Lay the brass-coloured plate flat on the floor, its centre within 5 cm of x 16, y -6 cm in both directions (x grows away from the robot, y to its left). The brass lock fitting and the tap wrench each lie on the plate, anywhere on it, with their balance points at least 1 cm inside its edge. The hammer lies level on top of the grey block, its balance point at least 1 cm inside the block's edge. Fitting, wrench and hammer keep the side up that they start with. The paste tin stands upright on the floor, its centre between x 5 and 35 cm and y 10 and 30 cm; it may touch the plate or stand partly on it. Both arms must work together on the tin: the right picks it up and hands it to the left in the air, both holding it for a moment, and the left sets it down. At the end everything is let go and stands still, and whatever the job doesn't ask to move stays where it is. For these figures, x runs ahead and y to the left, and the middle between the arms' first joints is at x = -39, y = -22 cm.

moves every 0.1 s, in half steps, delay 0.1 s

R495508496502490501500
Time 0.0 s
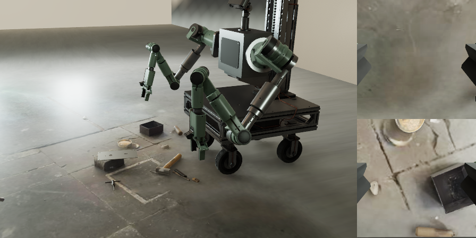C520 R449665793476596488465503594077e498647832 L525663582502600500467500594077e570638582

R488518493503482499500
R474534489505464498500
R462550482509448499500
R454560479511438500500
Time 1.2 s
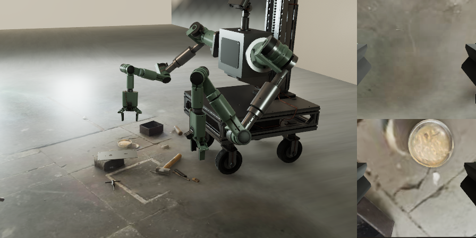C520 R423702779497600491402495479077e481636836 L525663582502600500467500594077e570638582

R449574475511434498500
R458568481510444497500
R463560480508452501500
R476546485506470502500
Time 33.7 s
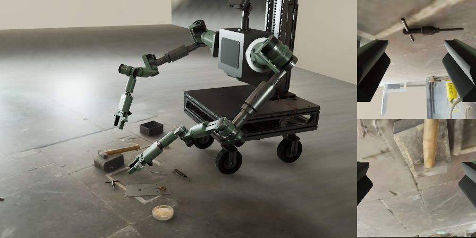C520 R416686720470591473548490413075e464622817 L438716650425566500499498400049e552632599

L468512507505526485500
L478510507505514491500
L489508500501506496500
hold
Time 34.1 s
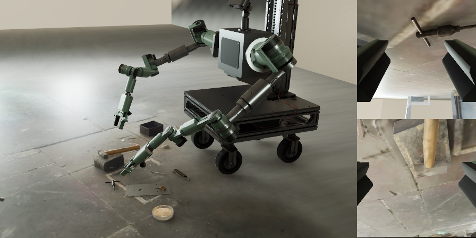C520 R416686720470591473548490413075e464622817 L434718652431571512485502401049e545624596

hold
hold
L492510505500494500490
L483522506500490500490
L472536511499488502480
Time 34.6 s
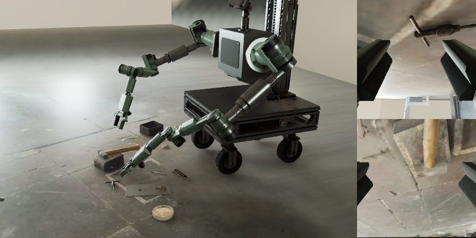C520 R416686720470591473548490413075e464622817 L431720653430571509488501401038e545625602

L465548515499488502488
L474546512500494500491
L482536508
L490524505
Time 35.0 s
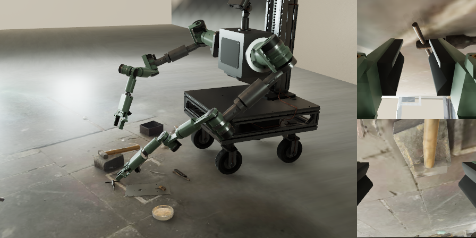C520 R416686720470591473548490413075e464622817 L425729654429571505494501400024e544629616

L494514500
L497508501500500500476
L500502500500500500476
L500500500500500500486
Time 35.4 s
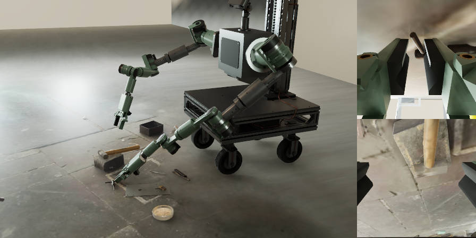C520 R416686720470591473548490413075e464622817 L424731654429571505494501400007e544630622

L500500500500498500494
L500500500500500500494
L500500500500500500494
hold
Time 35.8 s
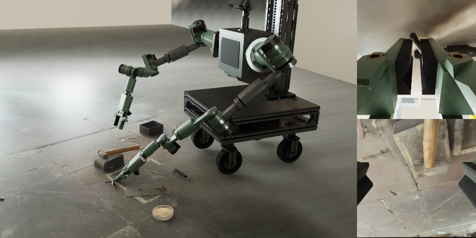C520 R416686720470591473548490413075e464622817 L424731654429571505494501400006e544629618

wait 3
L505482498500502500494
L510464497500504500494
L536446483500524500494
L560432464499542502494
L581446453500554500494
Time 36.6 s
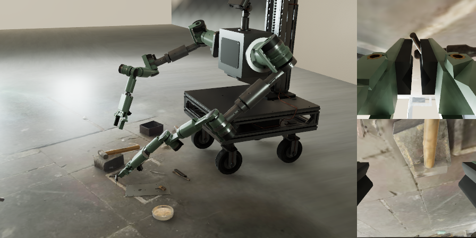C520 R416686720470591473548490413075e464622817 L431723654431571515481502402006e545625602

L589468437500562500494
L593488442500564500494
L591500444500564500494
L579510452500558500494
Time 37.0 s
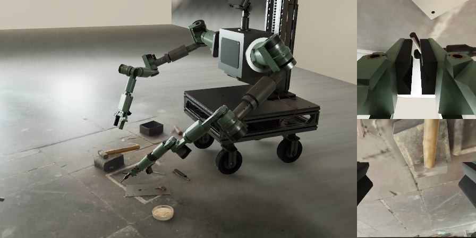C520 R416686720470591473548490413075e464622817 L453717644448570549433502426006e549611573

L576520462500556500494
L562532465500546500494
L555542473500538500494
L536542483500526500494
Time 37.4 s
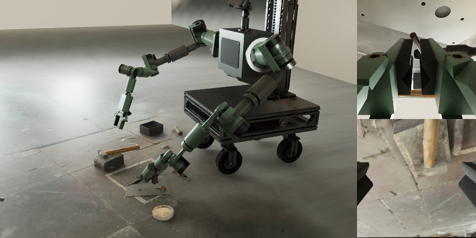C520 R416686720470591473548490413075e464622817 L466723635468570564411501454006e549610572

L521540490501514498494
L510532495500506500494
L508520503
L502510501500502500515
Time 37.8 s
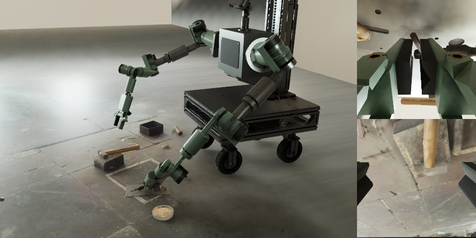C520 R416686720470591473548490413075e464622817 L469730634473570566408501461006e549616578

L500502500500502500515
L499500502500500500514
L500500500500500500505
hold
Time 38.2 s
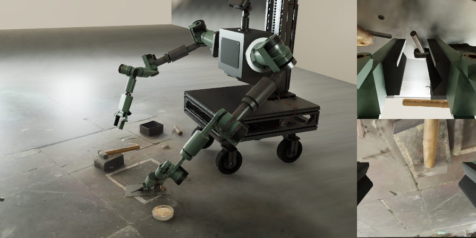C520 R416686720470591473548490413075e464622817 L470730634473570566408501461019e549617578

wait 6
L502486494
L506472489
L516446474
L522424457
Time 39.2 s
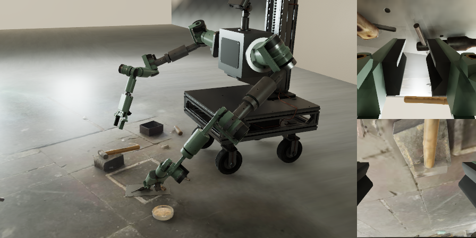C520 R416686720470591473548490413075e464622817 L472724633474570567407502462019e551610571

L532416452500498500531
L541418445498498499531
L541428447497500501540
L539438452499500502531
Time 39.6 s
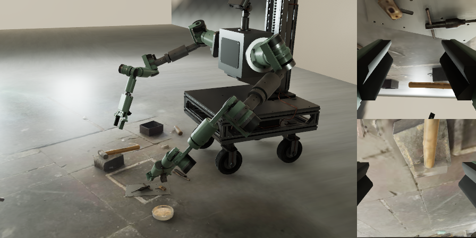C520 R416686720470591473548490413075e464622817 L480707622474571566408501462054e557596555

L527460467500500500521
L516478478500500500510
L508490490
L503496497
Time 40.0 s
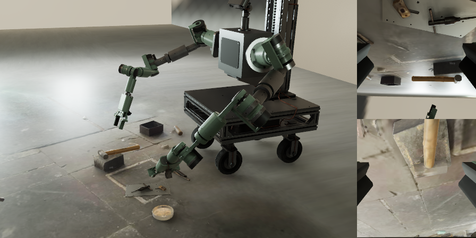C520 R416686720470591473548490413075e464622817 L484702617473571566408501462074e562589548

hold
hold
hold
hold
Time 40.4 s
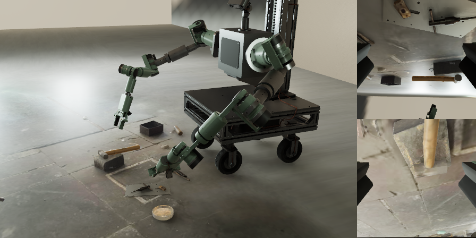C520 R416686720470591473548490413075e464622817 L484702617474571566408501462074e562589548

hold
hold
hold
hold
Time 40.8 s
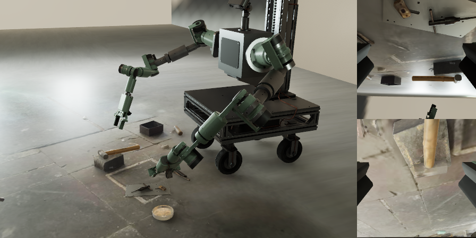C520 R416686720470591473548490413075e464622817 L484701617474571566408501462074e562589548

hold
hold
hold
hold
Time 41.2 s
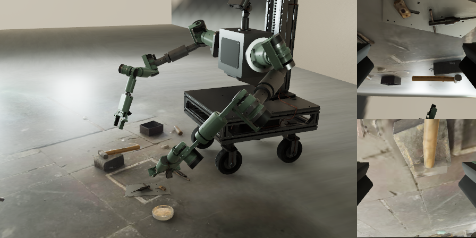C520 R416686720470591473548490413075e464622817 L484701617474571566408501462074e562589548

done
